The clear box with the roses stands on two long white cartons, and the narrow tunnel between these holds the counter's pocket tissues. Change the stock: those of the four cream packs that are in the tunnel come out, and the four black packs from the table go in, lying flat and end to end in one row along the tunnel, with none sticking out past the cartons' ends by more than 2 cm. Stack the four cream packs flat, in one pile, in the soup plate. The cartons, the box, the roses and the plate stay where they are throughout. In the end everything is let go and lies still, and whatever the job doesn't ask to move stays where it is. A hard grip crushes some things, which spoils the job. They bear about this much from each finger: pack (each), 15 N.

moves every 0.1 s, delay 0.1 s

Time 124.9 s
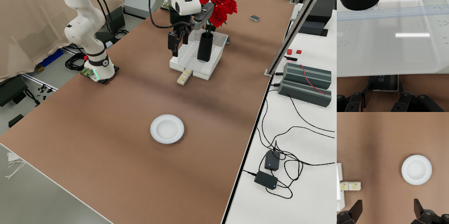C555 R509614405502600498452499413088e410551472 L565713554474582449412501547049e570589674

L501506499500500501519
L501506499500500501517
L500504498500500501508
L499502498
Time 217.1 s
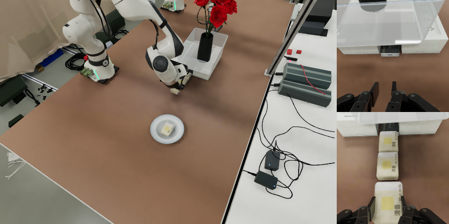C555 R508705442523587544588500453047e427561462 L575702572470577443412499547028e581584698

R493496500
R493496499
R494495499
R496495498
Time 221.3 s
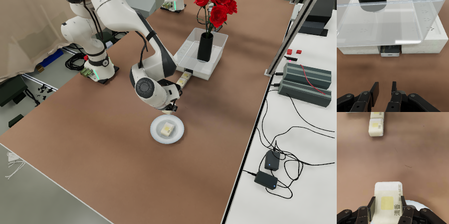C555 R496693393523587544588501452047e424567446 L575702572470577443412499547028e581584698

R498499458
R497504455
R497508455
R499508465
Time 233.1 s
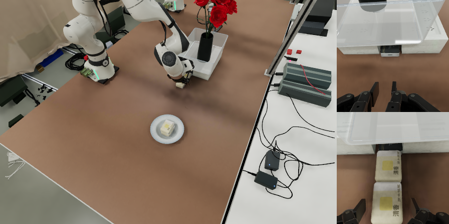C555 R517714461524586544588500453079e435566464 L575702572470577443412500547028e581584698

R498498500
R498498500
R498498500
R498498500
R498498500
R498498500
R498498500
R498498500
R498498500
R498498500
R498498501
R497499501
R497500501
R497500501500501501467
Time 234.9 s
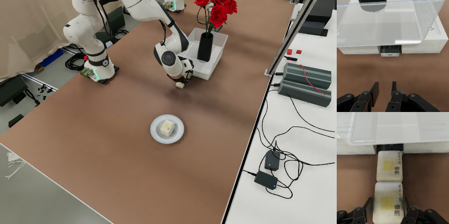C555 R517713461524586544588500453047e434565465 L575702572470577443412500547028e581584698

hold
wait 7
R498493497
R496485493
R493474488
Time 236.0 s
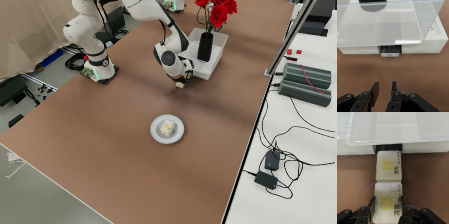C555 R517712460525587544587499452047e433564465 L575702572470577443412500547028e581584698

R490465484
R489470489
R489479494501498502500
R489489499501497502500
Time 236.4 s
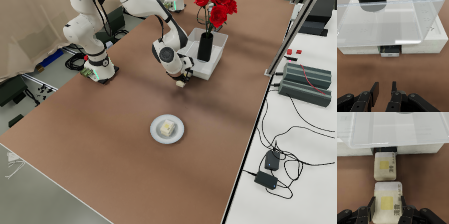C555 R517704456526587542587498450047e430561466 L575702572470577443412499547028e581584698

R490496501501497503500
R491499502502497502500
R493499501502497502500
R495498500
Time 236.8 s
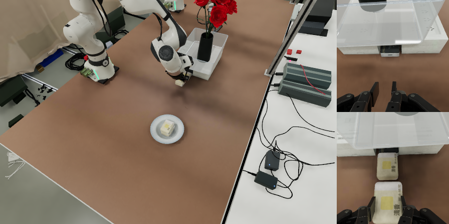C555 R515704457524587544588500452047e428560467 L575702572470577443412499547028e581584698

R497498499
R500498499
R501498499
R502499500
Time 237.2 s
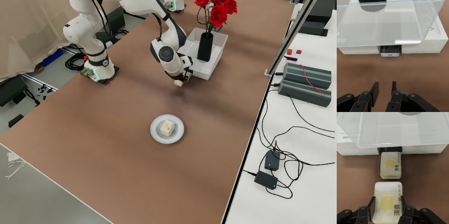C555 R514704457523587544588500453047e428560466 L575702572470577443412499547028e581584698

hold
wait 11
R497491489
R493482478
R489477465
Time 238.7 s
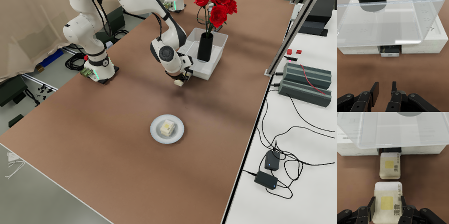C555 R514702454523587544588500453047e426560466 L575702572470577443412499547028e581584698

R486476457
R485478453
R488484466
R489488467
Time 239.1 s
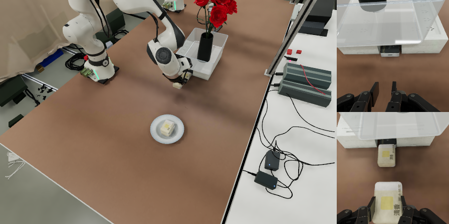C555 R510696441524587544588501452047e423558464 L575702572470577443412500547028e581584698

R490491466
R489491460
R491493466
R491495463
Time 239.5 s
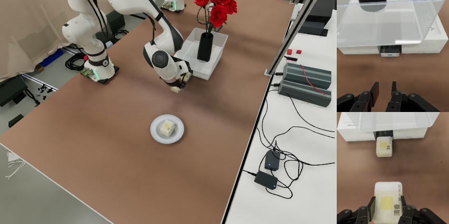C555 R507693431524587544587501451047e422558461 L575702572470577443412500547028e581584698

R491496460
R491497455500497499500
R494500463500497499500
R494500461500497499500
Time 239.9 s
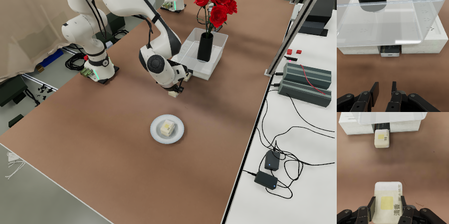C555 R504690419524587544587501450047e421559458 L575702572470577443412500547028e581584698

R494500460500497499500
R493499455500497499500
R495500463500497498500
R494500460500497498500
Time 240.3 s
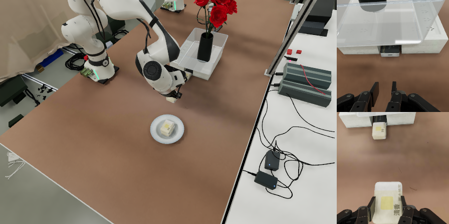C555 R501688408524587543587501450047e422561454 L575702572470577443412500547028e581584698

R494500459500496499500
R493499454500496499500
R495500462500496499500
R495501460500497498500
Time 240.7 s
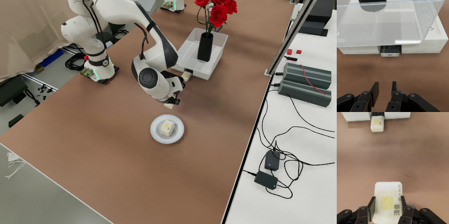C555 R498687397523587543587501451047e422564450 L575702572470577443412500547028e581584698

R495502458500497498500
R494502455500496498500
R493505451500496499500
R493508451500496499500
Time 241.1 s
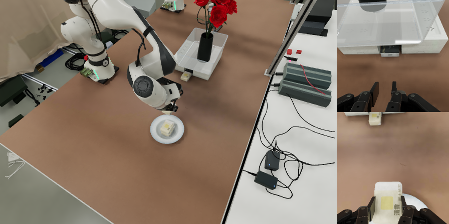C555 R495685385523587543587501451047e423568444 L575702572470577443412500547028e581584698

R497510462500497499500
R499516469501497498500
R500519475500496498500
R501518480500496498500
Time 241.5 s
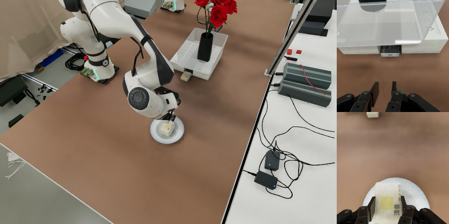C555 R493688377523587543587501450047e424572439 L575702572470577443412500547028e581584698

R502519484500496498500
R502517489500496498500
R502516491500497498500
R502513493500497498500
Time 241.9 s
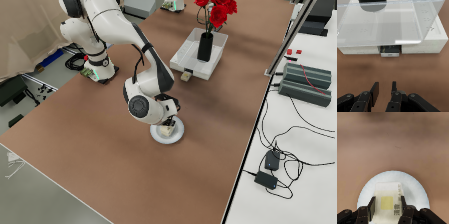C555 R493692374523587544587502451047e425575436 L575702572470577443412500547028e581584698

R503513494500497498500
R503513495500497498500
R503511495500497498500
R503511495499497498500
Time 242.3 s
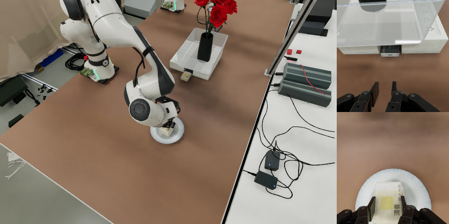C555 R493695373522587544587503451047e426577435 L575702572470577443412500547028e581584698

R503511495499497497500
R503510496499497497500
R504508495499498497500
R504507495499498497500
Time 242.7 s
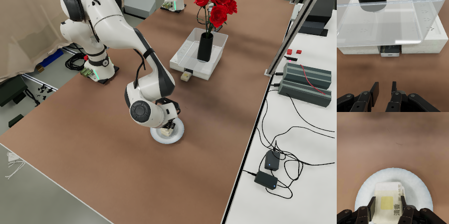C555 R493696374522587545588503452047e426578435 L575702572470577443412500547028e581584698

R504506495499498497500
R504506494499498497500
R505506494499498497500
R504505495499499497500
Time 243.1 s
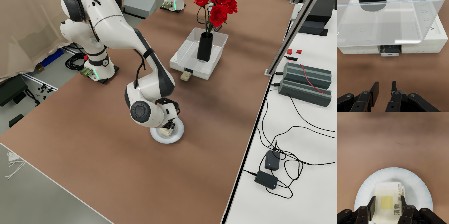C555 R493696373522587545588502453047e426578435 L575702572470577443412500547028e581584698

R504504496
R505502498
R504501499
R503500500
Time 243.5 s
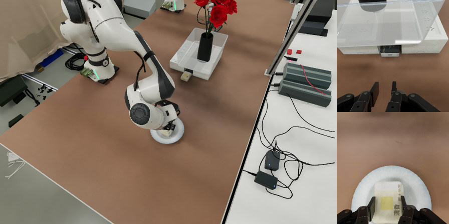C555 R493697372523587544588500453047e427579434 L575702572470577443412500547028e581584698

hold
hold
hold
hold
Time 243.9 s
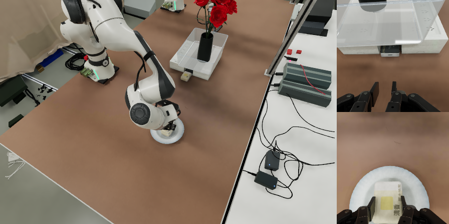C555 R494697372524587544588500453047e427579434 L575702572470577443412500547028e581584698

hold
R499500501500500501521
R499500501500500501521
R499500501500500501518
R499500501500500501509
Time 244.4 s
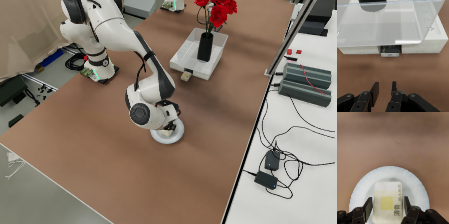C555 R494697372524586544588500453067e427579434 L575702572470577443412500547028e581584698

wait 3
R499485501
R498470502
R502457518
R505448535
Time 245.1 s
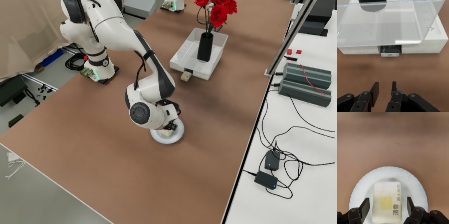C555 R495694372525587544588499453068e426577436 L575702572470577443412500547028e581584698

R506458549
R504473559
R501487562
R496496545
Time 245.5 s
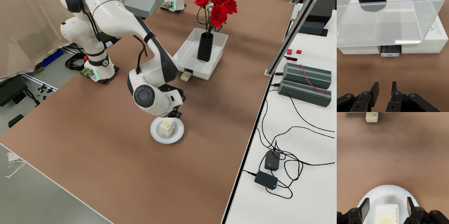C555 R500684384524586545589499454068e425570442 L575702572470577443412500547028e581584698

R496501542
R498502542
R501503547
R501500538
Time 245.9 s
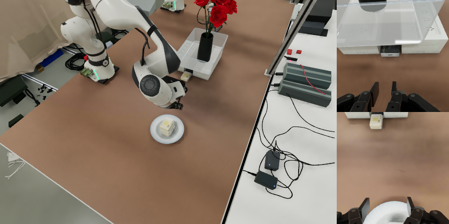C555 R502686397522587545589501455068e424566448 L575702572470577443412500547028e581584698

R503499540500502500511
R504499542500502499511
R505501547500503499509
R502500538
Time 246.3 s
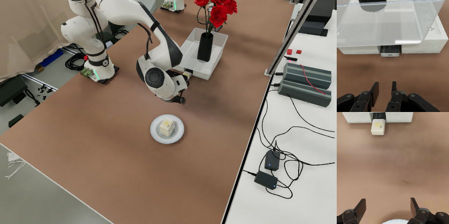C555 R505688408522586545589500455079e424563452 L575702572470577443412500547028e581584698

R502500540
R503500542
R505501546
R503499537
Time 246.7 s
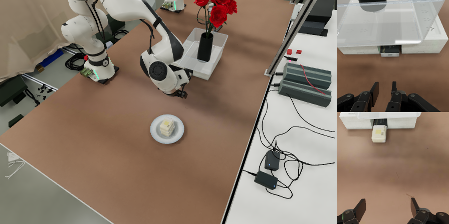C555 R508690417523586545589500455079e423562455 L575702572470577443412500547028e581584698

R503499538
R504500540
R505501545
R502500535
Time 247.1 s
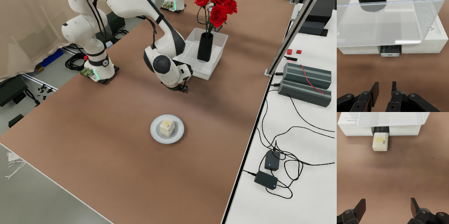C555 R511692428523586545589500455079e424560459 L575702572470577443412500547028e581584698

R502500537
R503500539
R505501544
R502500535
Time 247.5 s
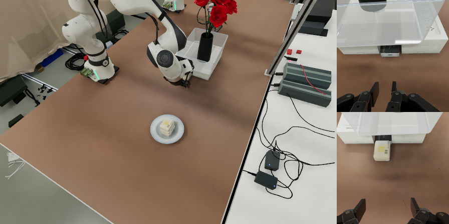C555 R514694441523586545589500455079e424559463 L575702572470577443412500547028e581584698

R503501536
R504503537
R506505542
R503503533
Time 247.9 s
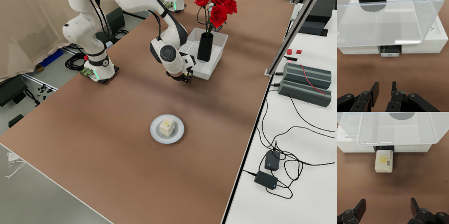C555 R517696452523586545589500455079e425559465 L575702572470577443412500547028e581584698

R504505534
R505508534
R505509532
R506513532
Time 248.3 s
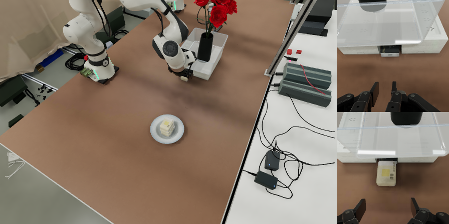C555 R519698461523586545589500455079e427559468 L575702572470577443412500547028e581584698

R507515529
R506514524
R505514519
R505512515
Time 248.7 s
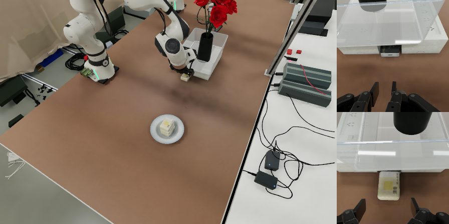C555 R522702469523586545589500455079e430561469 L575702572470577443412500547028e581584698

R504511512
R505509510
R505508509
R506507508
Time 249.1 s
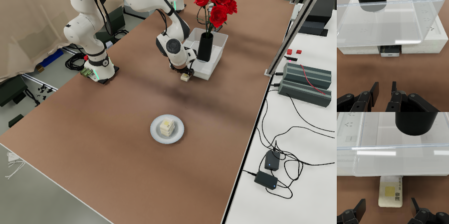C555 R522705472523587545589500454079e432562469 L575702572470577443412500547028e581584698

R506507507
R507507507
R507505506
R507504504
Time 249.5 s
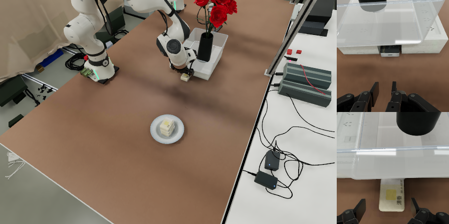C555 R522707474523587544589500454079e433563469 L575702572470577443412500547028e581584698

R506502502
R506501501
R505500501
R505500501
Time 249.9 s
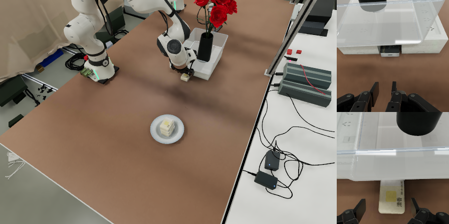C555 R523707474523587544589500454079e433563469 L575702572470577443412500547028e581584698

R504500501
R503501500
hold
hold
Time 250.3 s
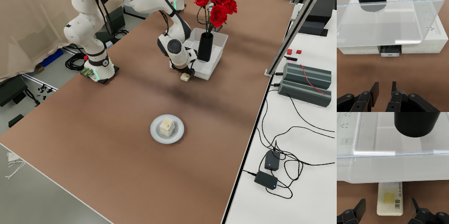C555 R524707475524586544588500453079e434563470 L575702572470577443412500547028e581584698

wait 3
R501504501
R502508504
R503509504500501500500
R503511504
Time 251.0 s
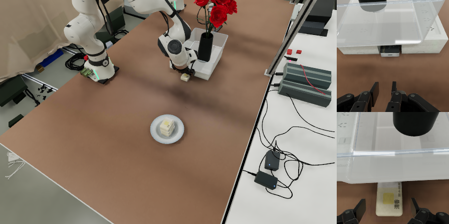C555 R524709475524587544588500452079e435564469 L575702572470577443412500547028e581584698

R503510504
R503510504
R503509504
R503509504
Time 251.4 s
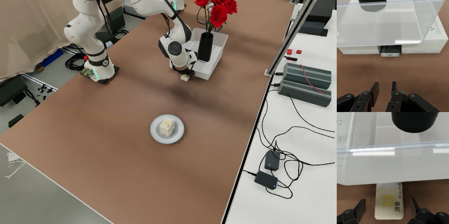C555 R525712476524587544587501451079e437566469 L575702572470577443412500547028e581584698

R503507503
R503505503
R502502502
R502501502
